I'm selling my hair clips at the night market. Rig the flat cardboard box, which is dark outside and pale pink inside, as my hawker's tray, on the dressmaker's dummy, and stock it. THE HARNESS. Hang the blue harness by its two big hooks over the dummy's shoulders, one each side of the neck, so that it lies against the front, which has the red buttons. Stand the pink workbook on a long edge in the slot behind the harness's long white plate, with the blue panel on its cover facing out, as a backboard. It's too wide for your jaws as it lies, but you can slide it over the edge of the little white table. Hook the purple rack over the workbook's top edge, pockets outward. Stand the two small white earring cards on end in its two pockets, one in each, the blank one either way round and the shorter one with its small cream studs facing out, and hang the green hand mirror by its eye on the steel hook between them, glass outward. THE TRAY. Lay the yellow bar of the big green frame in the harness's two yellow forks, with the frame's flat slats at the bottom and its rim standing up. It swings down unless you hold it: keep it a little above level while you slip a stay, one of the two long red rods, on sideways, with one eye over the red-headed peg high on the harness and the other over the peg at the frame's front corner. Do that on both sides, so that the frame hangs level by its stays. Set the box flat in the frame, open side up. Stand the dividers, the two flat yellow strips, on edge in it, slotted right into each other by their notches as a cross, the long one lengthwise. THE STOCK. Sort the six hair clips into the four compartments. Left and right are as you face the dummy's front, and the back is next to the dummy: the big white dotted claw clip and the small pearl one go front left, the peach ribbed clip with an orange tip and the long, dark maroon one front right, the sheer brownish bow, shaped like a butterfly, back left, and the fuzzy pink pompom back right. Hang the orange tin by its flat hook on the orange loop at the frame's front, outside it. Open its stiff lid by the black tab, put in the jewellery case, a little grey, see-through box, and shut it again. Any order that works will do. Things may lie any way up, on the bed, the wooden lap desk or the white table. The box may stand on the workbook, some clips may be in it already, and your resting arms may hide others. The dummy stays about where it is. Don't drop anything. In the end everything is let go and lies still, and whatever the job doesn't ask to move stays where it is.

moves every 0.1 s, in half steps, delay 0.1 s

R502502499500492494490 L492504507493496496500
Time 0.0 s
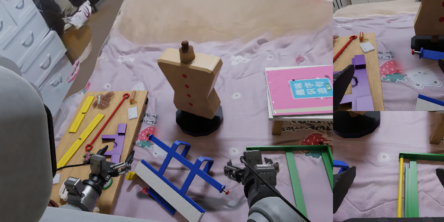C547 R523681351503562579600500496101e564637209 L421678374532527591594500467101e356648225

R504506499501484489490 L486510515486492489500
R512514497499476484485e573414526 L480504523481488485500
R517518493498470480490e581392534 L475508522476486482500
R519520488498468478486 L479502521478486482500
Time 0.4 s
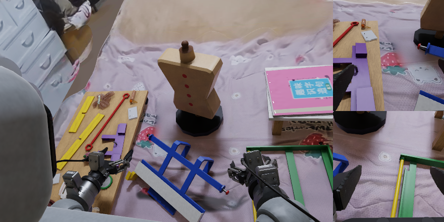C547 R524682351496561579599490513085e574624212 L418682376529538588596486475101e360652227

R520520484496468480491 L484506515476484482500
R522518481497468482487 L490506509476484482500
R522516483499468482491 L497504503475486480500e512522528
R522518481499466482489 L501508498475484480500e505516530
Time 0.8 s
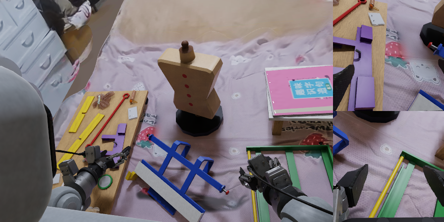C547 R527685348486562577592479534072e583607216 L416685377525550583595471488101e367658229

R520516482499466482493e509450503 L506508492476486484500
R522514481497468482491 L520510482475488480500
R520512484499470482493 L519506480475486480500e523518520
R524510489501470481493 L523508472475484480500e502510522
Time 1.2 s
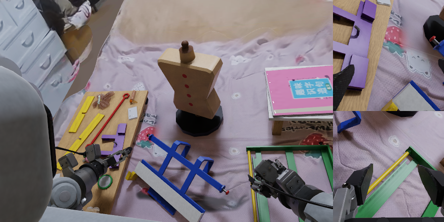C547 R529687344475565571577468556061e585597217 L418689374525562574590457506101e373662233

R520510490499468482500 L532508466476486482500
R521510494499470482493 L541510456473486481500
R519510494501470481494 L547508453473486481500e527512507
R519510492499470482493 L548508450476488482500e509504503
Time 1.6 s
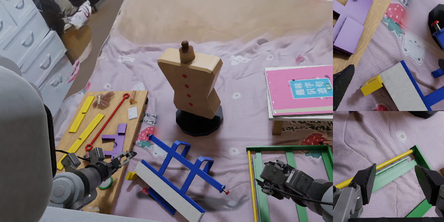C547 R533689342467570564553458573051e586595218 L425692364526574562580448528101e379665235

R517508493499472484500 L549510448478490483500
R514504498500480487500 L539506461486492487500
R511508495499482490500 L538506460486492487500e485496500
R509508495499478488500 L543510450481490487500e473494502
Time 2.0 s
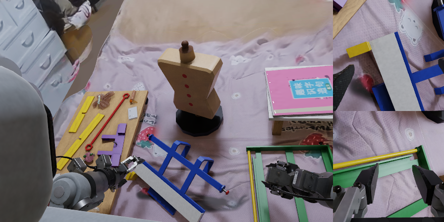C547 R535691340464573558537454581047e587593221 L432694356530578555573445540101e383666234

R512508497499480488500 L545510447482494489500
R512506497499480488500 L549508446483494486500
R511506495499478488500 L548508444483492486500e488494493
R512504497500478487500 L547508447484492488500e468494505
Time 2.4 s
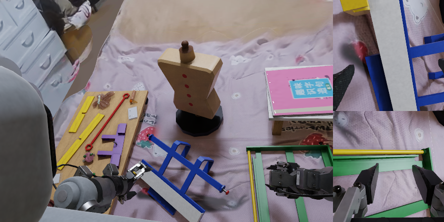C547 R536692339462577551520453586047e588591225 L441696345534582547565444552101e382665233

R514506498500474485500 L542508452485496492500
R513508496497470484500 L544508451487496491500
R518508497497468482500 L527502471492498494500e469494509
R517508495497466484500 L511500486e442494530
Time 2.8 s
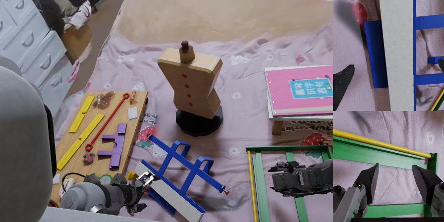C547 R539694337461582541493453588047e590587232 L450698335538584539558446561101e379664233

R517506495497466484500
R517508495497466484500 L504498501
R515508495497466484500 L502498501e461494524
R519510492495466485500 Le452492529
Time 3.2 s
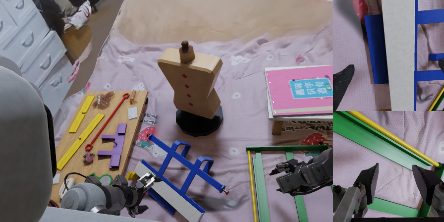C547 R541696336461587530469456585047e591583240 L450698336537584539559446560101e373664237

R518510490494466485500
R520512490494466485500 L504498499
R519510488492466486500
R519510488492466486500 Le475494516
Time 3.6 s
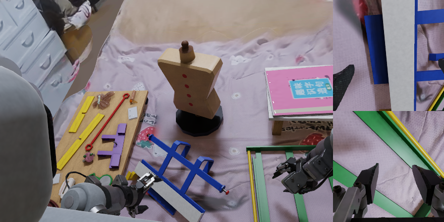C547 R544697334464592517444464575047e590578251 L449698336537584539559446560101e368663240

R520510490492466486500 Le472494519
R522510489490466488500
R524508491490466488500
R523508493492468486500e481468564
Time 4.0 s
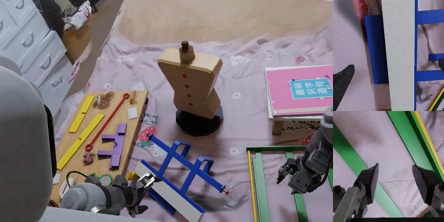C547 R548699331470595503424475560047e588573262 L449698336537584539559446560101e365662242

R522506496490466486500e478466567
R525502493488466487500 Le484494509
R529504498490468488500 Le481494512
R524504495488470489500
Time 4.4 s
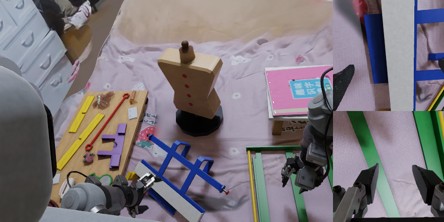C547 R551701330479597489409485537047e581564278 L450698336537584539559446560101e363662243

R536496494492480486500
R529500493493484490500
R517502495492482494500e427464572
R521498500493480490500 Le486494508
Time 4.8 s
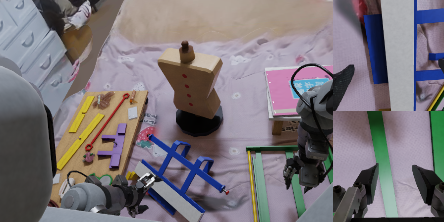C547 R555700330488597481403493523047e567552296 L450697336537584539559446560101e362662245

R520500498496488493500 Le483494511
R512500499494490495500e450488542
R516500497492484494500e434486553
R515500500496488493500
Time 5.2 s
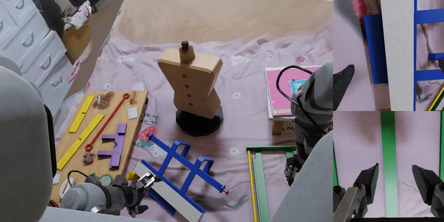C547 R558700330494597477401497515047e558549304 L450697336537584539559446560101e360661246

R510502497
R503502495
hold
hold
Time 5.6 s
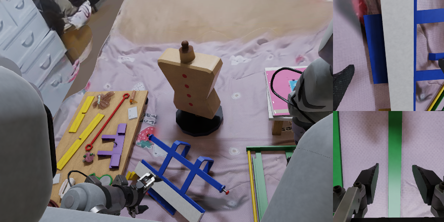C547 R559700330497597476401500512047e553548308 L450697336537584539559446560101e361661246

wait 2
L509518508
L517536516500498500500
L517544516
L516538512
L515534514
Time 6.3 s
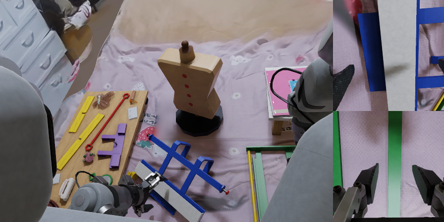C547 R559700330497597475401500512047e553548308 L453704339537584540558445560101e363663247

L515534514
L507526508
L501518502
L500510500500500500460
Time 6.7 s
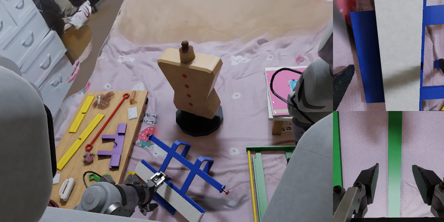C547 R559700330497597475401500512047e553548308 L455708341537584540558445560101e365664249

L499508498500500500460e490496503
L497506497500500500460e490496503
L498504499498500501460
L498504499498500501460
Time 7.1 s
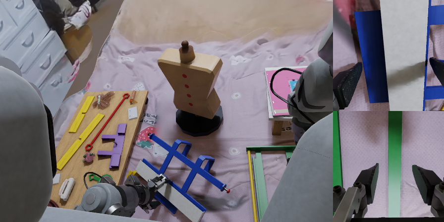C547 R559700330497597475401500512047e553548308 L455708341538583540558445560084e364664249

L498504499498500501460
L498482499
L498458499
L501442504
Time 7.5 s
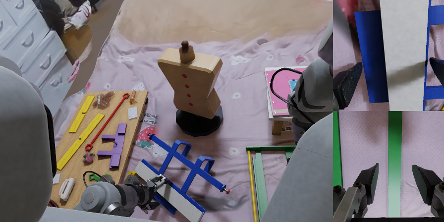C547 R559700330497597475401500512047e553548308 L455707340537585538559447561084e364664250

L505432511
L505456509
L503478510
L499494504
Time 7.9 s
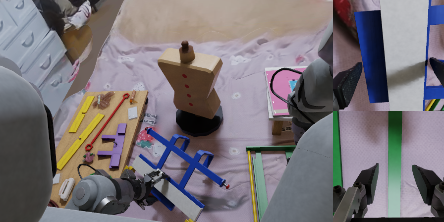C547 R559700330497597475401500512047e553548308 L455698340537584539558446561084e366665253

L499496504
L501496504
L501496504
L501496504
L501496504
L501496504
L501496502
L501496502
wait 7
L503486518509498495490
L508474535516496489490
L513462550520494484490
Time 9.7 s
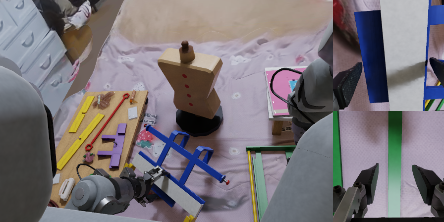C547 R559700330497597475401500512047e553548308 L456696343540581543556441559084e366665252

L516454560523492481490
L515450566527492479490
L515454566527492479490
L515458564525492480490
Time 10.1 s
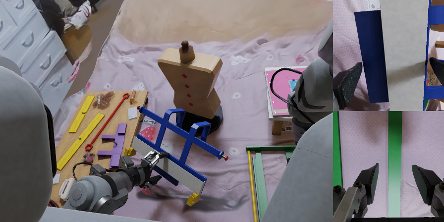C547 R559700330497597475401500512047e553548308 L460685356548564560543424548084e365665249

L515458564525492480490
L515456566525492480490
L515456566525492480490
L516454568527492477490
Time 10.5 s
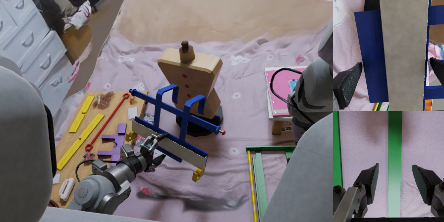C547 R559700330497597475401500512047e553548308 L464674370553543573527410533084e368666249

L517456570527492477490
L517458570525492480490e516512533
L517456570525492480490e515514544
L523462564522494483490
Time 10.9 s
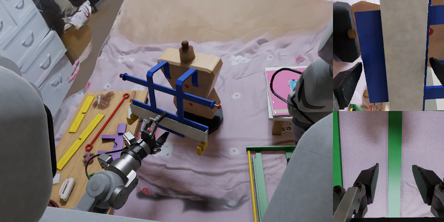C547 R559700330497597475401500512047e553548308 L468661387553515584508401513084e374669253

L526472561519496486490
L522482546514498490490e510508547
L526496546505500496490e504506562
L537506554
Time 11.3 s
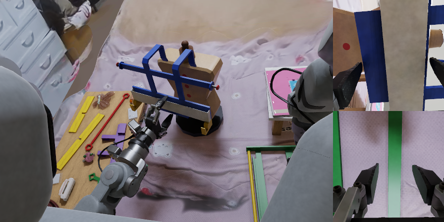C547 R559700330497597475401500512047e553548308 L471656396551503586500400504084e378671261

L533502549
L530502543
L529506541e502498562
L528504538e494494564
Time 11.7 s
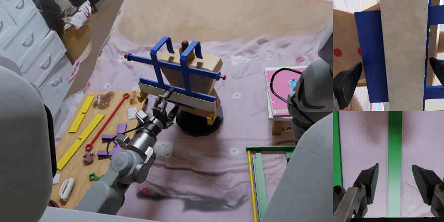C547 R559700330497597475401500512047e553548308 L477656406551503586500400504084e382672272

L524502531
L515502516
L513502515
L513502515e489492534
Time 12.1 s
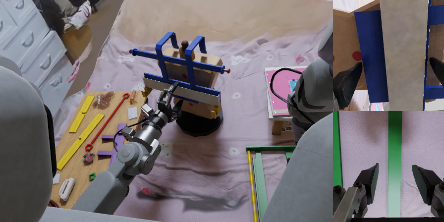C547 R559700330497597475401500512047e553548308 L480657411552503586501400503084e382671280

L513500515e484490538
L510500514
L512502511
L510502514
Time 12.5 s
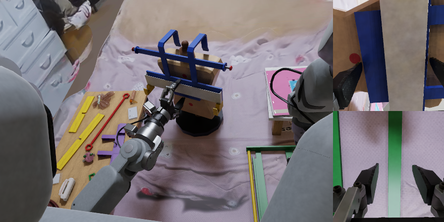C547 R559700330497597475401500512047e553548308 L482657414552503586501400504084e381670285

L510502514e493492527
L507500508e485490527
L503500503
hold
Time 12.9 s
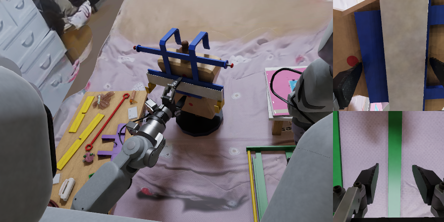C547 R559700330497597475401500512047e553548308 L484657416552503586500400504084e380669289

hold
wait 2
L502518499
L502536499
L501554498
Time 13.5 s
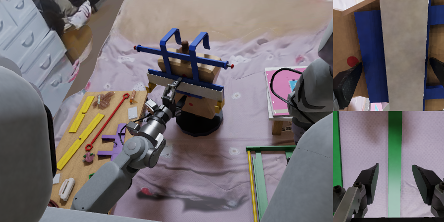C547 R559700330497597475401500512047e553548308 L484659416552502586500400503084e380669289

L503558497500500500490
L502538499
L502536499e492496507
L502530499e491494511
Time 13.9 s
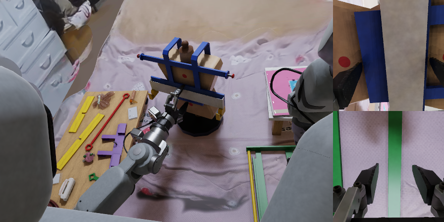C547 R559700330497597475401500512047e553548308 L484667416552502586499400502084e380669288

L502534499
L502522499
L502516501502500499490
L504516499
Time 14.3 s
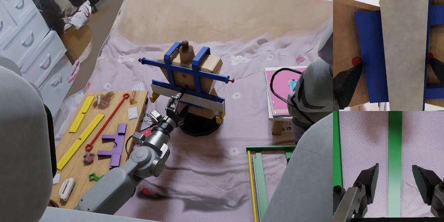C547 R559700330497597475401500512047e553548308 L484671417552502586500400502084e379669289

L504520499e496496507
L502520499e495496510
L502516501502500499490
L501516502
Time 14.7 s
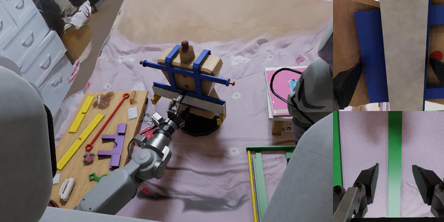C547 R559700330497597475401500512047e553548308 L484675417552501586500400501084e379669289

L502514499
L503506497
L503502497e494496508
L503502497e494496508
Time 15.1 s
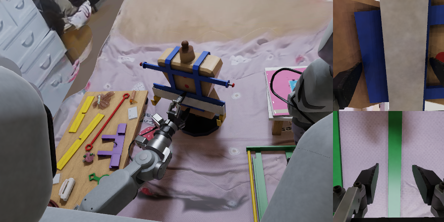C547 R559700330497597475401500512047e553548308 L484676417551500586499400501084e379669290

hold
hold
hold
hold
R499520496 L500500500502500499514
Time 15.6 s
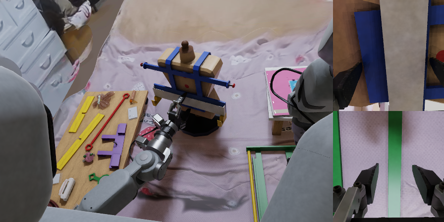C547 R559700330497597475401500512047e553549308 L484676417552500586499400501084e379668290

R498540492499500502500 L500500500502500499512
R499546488 L500502500500500500510
R500540492e467522537 L502506499
R498536492e456516540 L487508477
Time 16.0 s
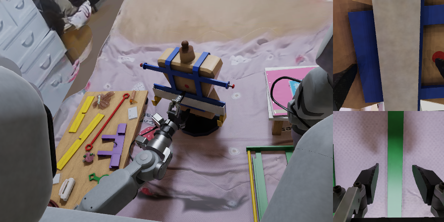C547 R559707328496597475401499512047e553553311 L484675417551498586499400499095e378668290

R507534488 L474510454e458494471
R505524490 L451518456499502511500e436484473
R501514498 L446520466500508521500
R503506503502502499460e476502518 L435520490502508529500
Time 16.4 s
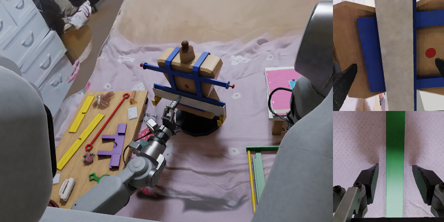C547 R559713326496597475401499512047e548556316 L478676411553500585503400498095e370666287

R501502502500502500460e470500519 L431520506504508534500
R506500498499500498464 L457516509502506522500
R503502497500500500477 L455512509504506520500
R503500497500500500477 L444520508503508530500e451468502
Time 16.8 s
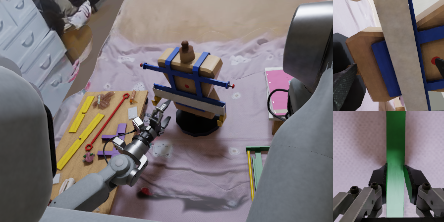C547 R558713327496597475401499513024e545556318 L466678411557508582522403493095e356659289

R503500497500500500476 L449520511500504523500
R503500497e488500508 L453512510502506520500
Re486500508 L442522509503508530500
L450516513502504522500
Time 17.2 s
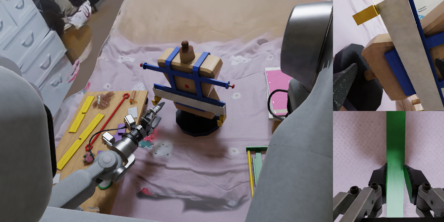C547 R558713327496597476401499513024e544556318 L454681414559517579541409489095e348653290

R501478498 L457514509502506522500
R501454498 L440522509505508530500
R501462504 L447516512502504522500
R502464506 L453520510500504523500
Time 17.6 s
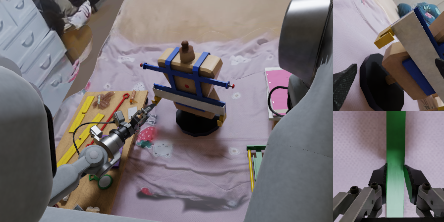C547 R559708326496597475401499513024e543552317 L446682416559522577552416484095e341646292

R500456500 L440524509503508530500e471468502
R503464503 L449518511502504522500e480478497
R501484504e486488502 L446518514502502522500
Re485498506 L436526511503506532500
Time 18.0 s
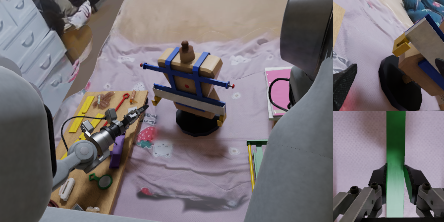C547 R559702327496597475401499513024e542547315 L438684417559529575564426479095e337640293

L443518513502502522500
L449520511502504522500
L438526510503508530500
L443518513502504522500
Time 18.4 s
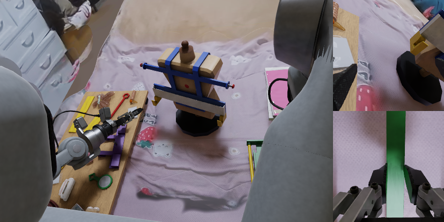C547 R559702327496597475401499513024e540547316 L428687419557537573575440473095e332634294

L447518512502504522500
L436526511503506530500
L445518512502502522500
L447516512502504522500
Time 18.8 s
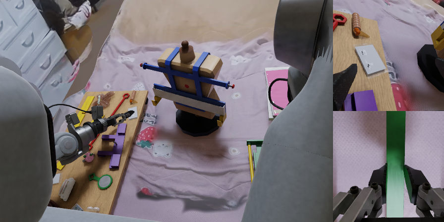C547 R559702327496597475401499513024e540547316 L417688422553544573583455467095e329628295

L436524509503508530500
L441516513502502522500
L445518512502502522500e495492497
L442524509502506529500e495490497
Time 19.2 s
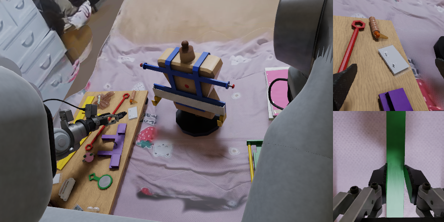C547 R559702327496597475401499513024e540547316 L407691424548551571588472461095e327624296

L445516512502502520500
L453510510503502518500
L457518504501504518500
L456516507501502516500
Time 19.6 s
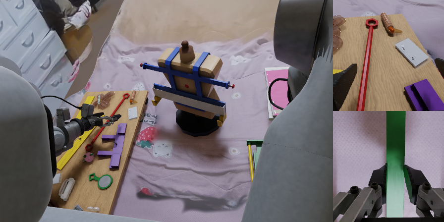C547 R559702327496597475401499513024e540547316 L398692426543556571589485457095e326622296

L462514507500500515500
L474512504501500510500
L478512502500500508500
L475512501500500508500
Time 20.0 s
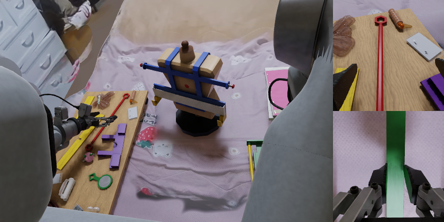C547 R559702327496597475401499513024e540547316 L394693427541557571589492455095e326620296

L473510502500500508500
L473512502500500508500
L476512503500500508500
L480512502498498507500
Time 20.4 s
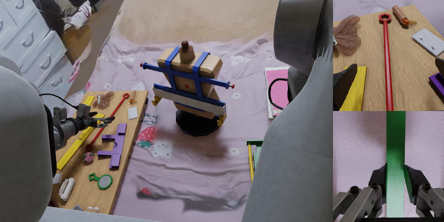C547 R559702327496597475401499513024e540547316 L391694428539558571589497454095e325620296

L485508500
L487506500
L489508499
L491508498
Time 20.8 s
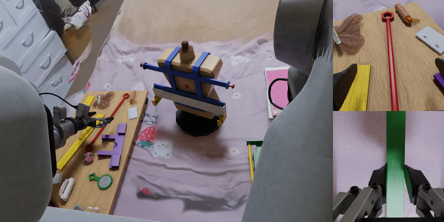C547 R559702327496597475401499513024e540547316 L390694428538559571589498454095e325619297

L493508498
L493508498
L491508498
L493508498
L493508498
L493508498
L493508498
L493508498
L495508497
L496506499
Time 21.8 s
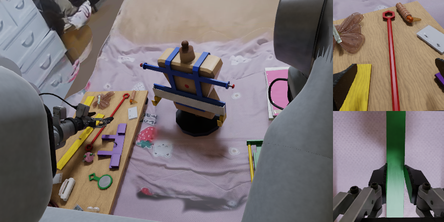C547 R559702327496597475401499513024e540547316 L390694428537560571589498455095e325619297

L496502501
L498502501
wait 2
R480506496500510500490
R458510492498520499490
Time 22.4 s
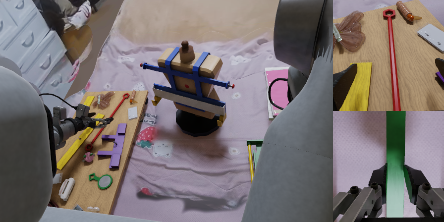C547 R557702327495597476401499516024e539547317 L389695428537560571589498455095e325619297

R439512485496524499490
R430512481496528499490
R449510484498520501490e511500495
R450508486498520501490e526500488
